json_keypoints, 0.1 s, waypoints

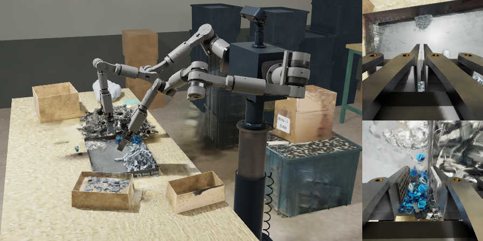R 589 -308 75, -9 0 -100, 0 -100 0, 28. L 601 -15 98, 50 -11 -86, -20 -98 0, 0. Camera 942 1674 845, -32 -88 -34, -94 35 0
{"right": {"points": [599.3, -308.0, 194.1, 588.7, -283.3, 74.7, 588.4, -331.7, 74.5]}, "left": {"points": [541.5, -2.6, 201.7, 599.1, -25.1, 98.4, 603.2, -5.5, 98.3]}}

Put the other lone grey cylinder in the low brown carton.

{"right": {"points": [600.1, -308.4, 194.5, 589.1, -283.8, 75.1, 589.0, -331.9, 74.9]}, "left": {"points": [541.8, -26.8, 186.7, 594.7, -65.0, 83.2, 605.4, -18.2, 82.5]}}
